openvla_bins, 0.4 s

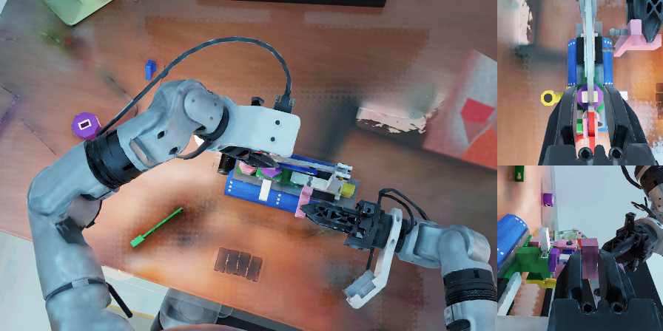R 81 61 838, -96 -26 8, -2 -22 -98, 14. L 35 -15 829, 64 30 71, -24 95 -18, 23. Camera 961, 0 -23 -97

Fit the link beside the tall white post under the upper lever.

128 128 128 128 128 128 0 132 130 132 128 129 128 37
